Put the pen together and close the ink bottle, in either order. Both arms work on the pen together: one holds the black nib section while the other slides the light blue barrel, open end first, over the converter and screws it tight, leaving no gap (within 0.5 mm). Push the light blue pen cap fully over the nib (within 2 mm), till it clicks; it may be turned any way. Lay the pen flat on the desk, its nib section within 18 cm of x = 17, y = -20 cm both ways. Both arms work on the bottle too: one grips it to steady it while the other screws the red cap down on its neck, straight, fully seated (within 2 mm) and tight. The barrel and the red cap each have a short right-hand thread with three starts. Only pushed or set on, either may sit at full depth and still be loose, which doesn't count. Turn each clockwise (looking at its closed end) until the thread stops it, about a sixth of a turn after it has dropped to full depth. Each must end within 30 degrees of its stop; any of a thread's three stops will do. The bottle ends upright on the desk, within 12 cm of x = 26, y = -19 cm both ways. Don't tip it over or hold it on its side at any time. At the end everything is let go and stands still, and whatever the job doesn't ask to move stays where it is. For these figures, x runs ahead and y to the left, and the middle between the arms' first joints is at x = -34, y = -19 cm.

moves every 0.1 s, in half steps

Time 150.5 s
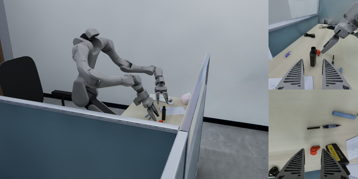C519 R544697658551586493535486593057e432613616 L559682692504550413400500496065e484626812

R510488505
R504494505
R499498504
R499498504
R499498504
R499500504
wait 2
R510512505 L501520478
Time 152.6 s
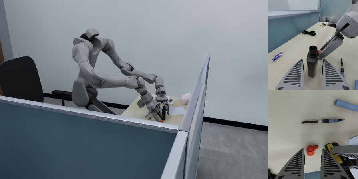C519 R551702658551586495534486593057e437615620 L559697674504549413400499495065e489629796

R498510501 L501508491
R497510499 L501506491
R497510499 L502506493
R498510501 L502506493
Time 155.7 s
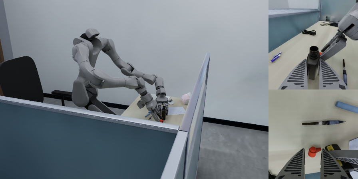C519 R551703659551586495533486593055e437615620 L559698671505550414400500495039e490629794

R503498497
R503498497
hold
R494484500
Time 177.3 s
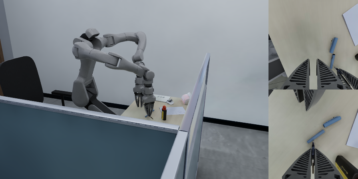C519 R529701678505600501591495542008e461588628 L514697708501597475586486451024e515557790

R469464479502420489493 L542498451491498499500
R461458476503420486493 L535498449
R451446471505422485493 L525500446503502501500
R443436466507422485493 L521504446507502502500
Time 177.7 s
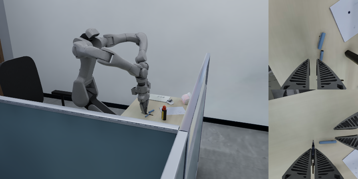C519 R520694673512599509551486585008e450578615 L522696697502596473586485452024e516557782

R436426459507422485493 L518506444513504502500
R429420458507424485493e404468441 L517510449520506501500
R429414458506424487493e409480455 L514512457523506500500
R427416457506424487493 L510514464525506499500
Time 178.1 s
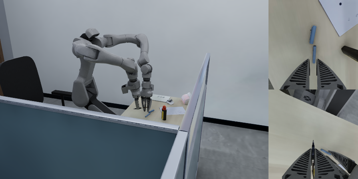C519 R506679665515597521494480598008e433572605 L525698688500599487585493448024e514558762

R445434467505434490493 L504514477523506498500
R460452478502444493493 L503514486518506498500
R480472492501460496493 L501512496515504499500
R487486500501474497493 L502508499511502500500
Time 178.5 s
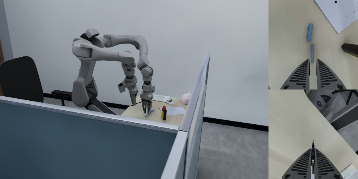C519 R500670661511596526459481589008e427570602 L526700685500600498584499445024e509559748

R495496504502488499493 L501506502
R495500504
hold
hold
hold
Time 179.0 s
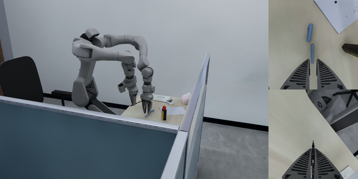C519 R500670661510596527456480588008e428571602 L526700685500600500584500445024e509560746

hold
hold
L498510501
L496518499
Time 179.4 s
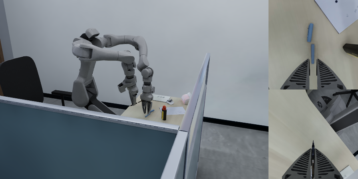C519 R500670661510596527456480587008e428571602 L525701685499600500583501445024e509561746

L496520499
L498516501
L500512500
L502512499
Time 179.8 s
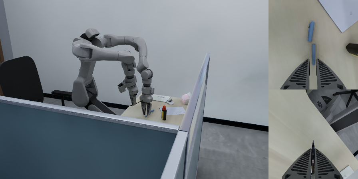C519 R500670661510596527456480587008e428571602 L524704686499600501584501445024e508563745

L502512499
L501508497
L501506496
L501506497
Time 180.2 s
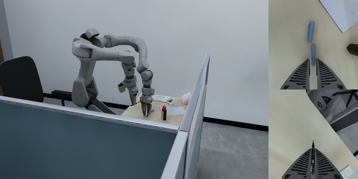C519 R500670661510596527456480587008e428571602 L525706686500600501584501445024e508564745

L501506497
L501504497
L501502497
L501502497
L501502497
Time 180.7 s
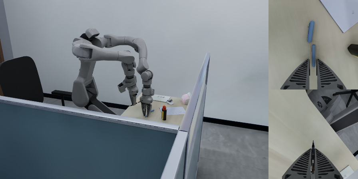C519 R500670661510596527456480587008e428571602 L525707686500600501584501445024e508565744

L501502497498502501477
L499502498500502500477
L500500500500500500491
L500500500500500500491
L500500500500500500491
L500500500
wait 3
R501498502 L500486500
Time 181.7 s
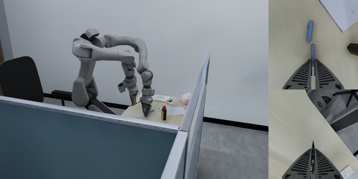C519 R500670661510596527456480587008e428571602 L525707685500600500583500444010e509564745

L500470500
R502496506 L497458499488492515491
R503494508 L493454498478484532491
R503494509501498502493e512478504 L498450501469480531491
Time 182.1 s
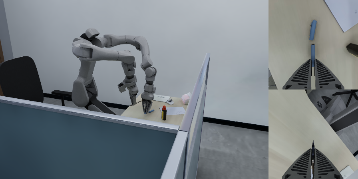C519 R499670662509596527456479587008e428570603 L524699685487599490586506449010e512561756

R505494509e513474506 L499448498462476525491
R514486510 L500448500461474521491
R510490509 L503448501460472519491
R503494509 L504450501459470517491
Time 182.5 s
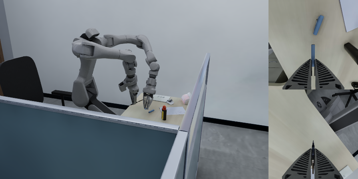C519 R500669663509596527455479587008e430567603 L524689684479589460593506463010e516562782

R505494509501500502493 L507452502461470514491
R505494509 L508454504460468513491
R502494510e508480505 L509454501461466514491
R500492511e506476504 L511456502463464516491
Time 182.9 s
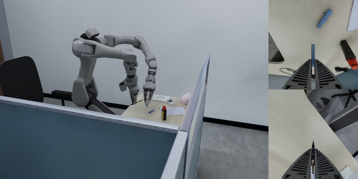C519 R500669664508596527455479587008e432566604 L525679684483573433598507483010e511567805

R507488514502500499493 L516456503463462516491
R506490515 L516458503464460518491
R502494512 L517462505465460519491
R502494512503500501493 L517464505465460521491
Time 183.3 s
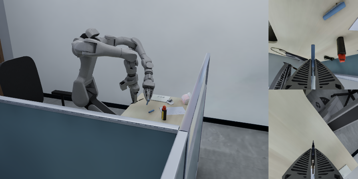C519 R501668666507596528455478587008e433564605 L529671684497552415598518507010e504574819

R502496510 L517466505466460523491
R500496513e506482504 L515470505467458527491
R500496513e506480504 L517472505467458531491
R506492515 L515476505468458535491
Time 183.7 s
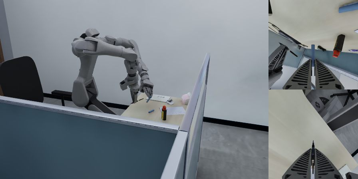C519 R501668667507596528455478587008e434562605 L533664685515532406587541528010e498581825

R501494515 L515478505469458539491
R502498512499500498493 L511482502469460543491
R503498509 L511484502468460548491
R503498509499502496493 L506488500471464555491
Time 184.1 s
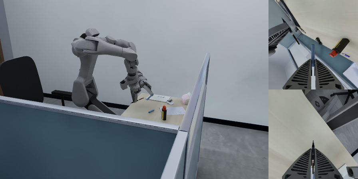C519 R502668669508596528455479587008e435561606 L536660686535519408558572537010e497588826

R505498507 L502492499471466560491
R505496507 L499492496474472552491
R506496504499502498493 L494496496479480546491
R506496504 L497496497485488533491
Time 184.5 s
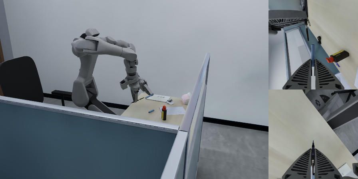C519 R503668670510596527456480587008e435561606 L536659685544519412522593531010e496591826

R503498503 L497496499489492523491
L500498500494496513491
hold
hold
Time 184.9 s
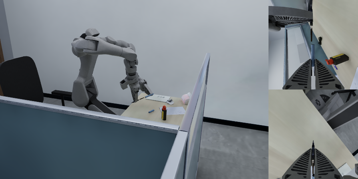C519 R503667670510596527456480587008e435561606 L535659685545519413514595528010e496591826

hold
hold
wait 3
L496498495
L493496492
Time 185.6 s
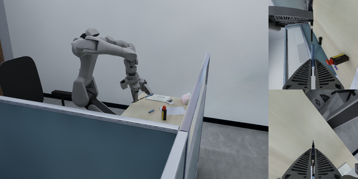C519 R503667670510596527456480587008e435561606 L535659685545519413513595528010e496591826

L495496491
L496498495
L494500496
L492500496
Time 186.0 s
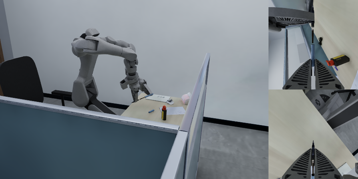C519 R503667670510596527456480587008e435561606 L534658684545519413513595528010e496592825

L492500496
L492502496
L492502496
L490502497
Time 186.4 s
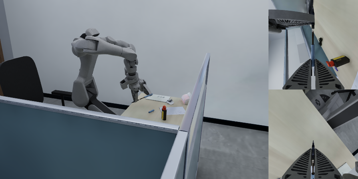C519 R503667670510596527456480587008e435561606 L533659683545519413513595527010e497592825

L492502496
L495502498
hold
hold
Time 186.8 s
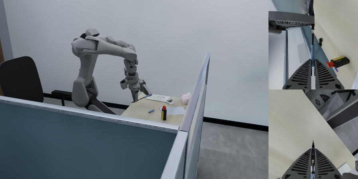C519 R503667670510596527456480587008e435561606 L532659683545519413513595528010e497593824

hold
L490500495501500497491
L480502492
L467508486
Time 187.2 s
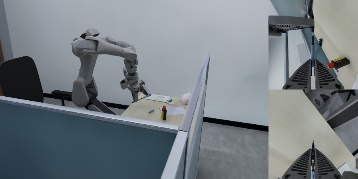C519 R503667670510596527456480587008e435561606 L530659682545519413514595528010e497594823

L460512483
L462510482
L467508485
L472506489
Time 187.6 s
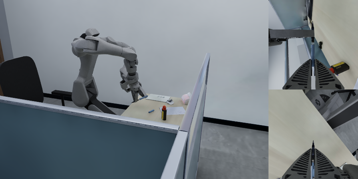C519 R503667670510596527456480587008e435561606 L523661679545519413514595528010e498599820

L477506489
L485504493
L487504494
L492502496500500500522
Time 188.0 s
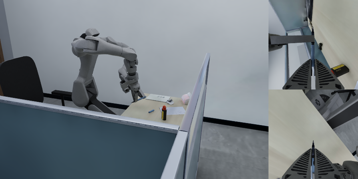C519 R503667670510596527456480587008e435561606 L520662678545519413514595528011e498602818

L497502499500500500522
L500500500500500500518
hold
hold
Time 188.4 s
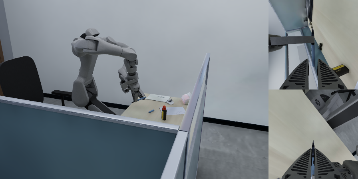C519 R503667670510596527456480587008e435561606 L520662678545519413514595528030e498602818

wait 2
R503502497498486494493 L497500503507498502500
R505502492496472489493 L494498507513496506500
R505504490494454485493 L495490510517494513500
R503508486494442483493 L492488514520490518500
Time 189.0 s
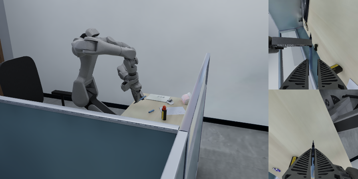C519 R506667667513596526433489574008e433562605 L518663679546532417505592539030e499599819

R505508490496440482493 L490484512513488525500
R509504495495440481493 L488486509508488529500
R511502496495440481493 L488492509501488532500
R518496498495438481493 L485494506495486534500
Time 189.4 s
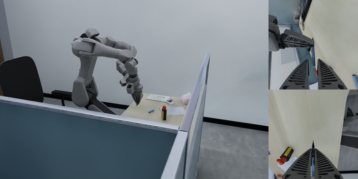C519 R508669665515595527408504538008e429563603 L515662681544546423482589542030e499596819

R523494498494438479493 L483498506487486535500
R525494499494440479493e483512494 L480500503478486534500
R523494500494440479493e488514496 L476506504471486530500
R518500502495440481493 L474510503463488528500
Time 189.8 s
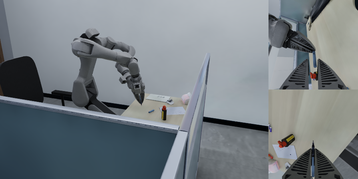C519 R514667665518594530402521494008e426564602 L512660681542540419459588523030e496596824

R514500503496446482493 L478516504466490523495
R512502504495454487493 L482516504468490516495
R505504502497468491493 L485512501476494509500
R503504501498478494493e511478507 L487512500483496506500
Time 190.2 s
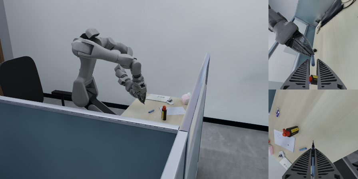C519 R516668666517593533410529466008e427564603 L509662682544527414451587502025e491600827

R499504498497490499493e510476505 L493506498491498503500
R510490498 L496506499
R504496501 L497502499
hold
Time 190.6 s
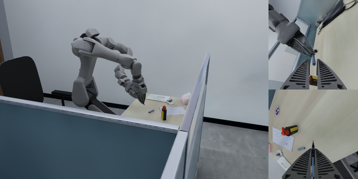C519 R516668666517593532412529463008e428562603 L508662682544525414450587500025e491602827

R504498499
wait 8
L498502501
L498502501500500500495
L497500499500502500495
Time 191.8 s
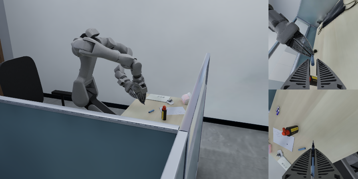C519 R517667665517593532412529463008e428562603 L508663681544525414450586499022e491602827

L497500499500502500494
L501500502500500500494
L503500501500500500494
L501500502500500500495
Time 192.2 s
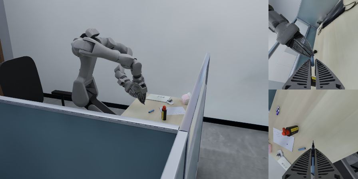C519 R517667665517593532412529463008e428562603 L508663681544525413450586499013e491602827

L501500502500500500495
L500502500500500500495
L500502500500500500495
L500502500500500500495
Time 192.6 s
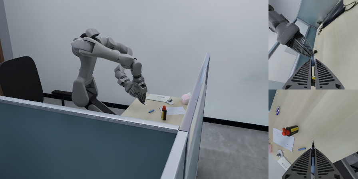C519 R517667665517593532412529463008e428562603 L508662681544525413450586499010e491602827

L500500500500500500507
L501502497
L504502494
L502502495508504486500
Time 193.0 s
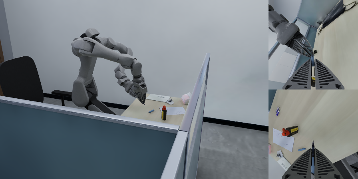C519 R517667665517593532411529463008e428562603 L508663681543524413451587500011e491602826

L502502499515508471500
R498500505 L502502499528514447500
L504500499537518431500
L506500498539520426500
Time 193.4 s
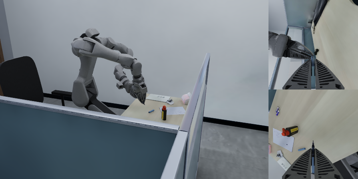C519 R517667665517593532411529463008e428562603 L507663681543525413489597523011e493604823

L508498497538522422500
L509496497539522420500
L509496497540522417500
L508496497542524417500
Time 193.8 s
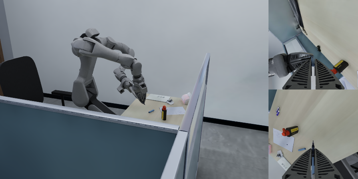C519 R517667665517593532412529463008e428562603 L508663681544525414544578545011e495603820

L505496496541524419500e503484508
L506496498539522422500e498484511
L500502500538522424500
L501502497531518440500
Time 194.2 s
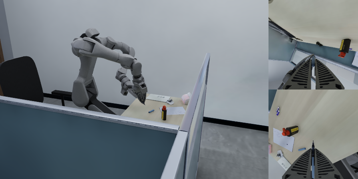C519 R517667665517593532412529463008e428562603 L508663680544526414582528550011e496600821

L503498497521514454500
L501496497511508477500
L501496497504502492500
L499494498
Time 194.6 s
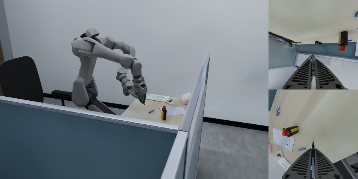C519 R517667665517593532412529463008e428562603 L508663680544526414587512548011e497598821

L499494498
L499494498
L499496498
L499496498
L499496498
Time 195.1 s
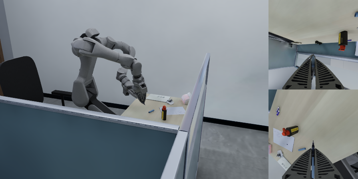C519 R517667665517593532412529463008e428562603 L508663680544526414587512548011e497598821

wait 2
R500500500500500500520 L499498498498502501490
R500500500500500500520
R500500500500500500516
R504500494 L503500503
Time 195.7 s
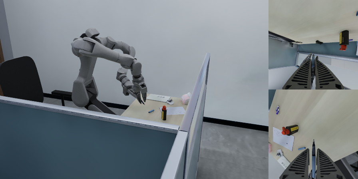C519 R516667666517593533412529463025e428562603 L508663680543525413588512547010e497598821

R504500494 L503502503
R502500495 L503502501
R502500495
R499490492
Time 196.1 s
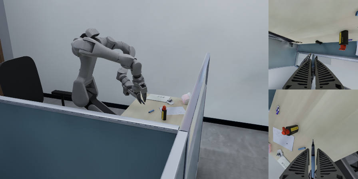C519 R517667666517593532412529463025e428561603 L508663680543525413587512547010e497598821

R498478488
R494462485
R491450486e478460499
R492466490510516503500e473468497 L510502492495496517491
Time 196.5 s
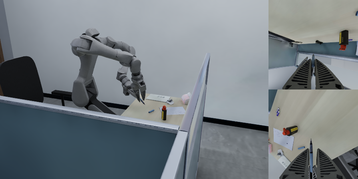C519 R514661663516593533410528466025e424559603 L508663680543526413587514547010e497598821

R505478496516530503500 L522502485491492533491
R499506498517538505500 L533496475485488552491
R492522501517540506500 L542496470484484566491
R489538506518542508500 L543486467484480568491
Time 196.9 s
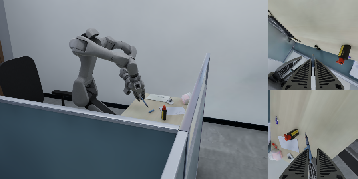C519 R514662663523589539404527494025e419560601 L516665676540535416567552553010e500594819

R490552512518542508500 L543484467488480566491
R488564519514538508500 L540484468492480565491
R490566525512536509500 L538482469496480563491
R492566531510532509500 L534482471497480563491
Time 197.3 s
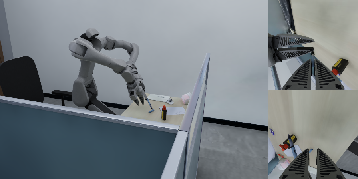C519 R514674667530586541405522523025e418566600 L526663671533550420524578558010e504587816

R498564535507528508500 L535484472499478562491e517470481
R502560542505526507500 L533484473503478561491e517478477
R506558545505524507500 L524498478506478562491
R509554548503520508500 L522496479507476561491
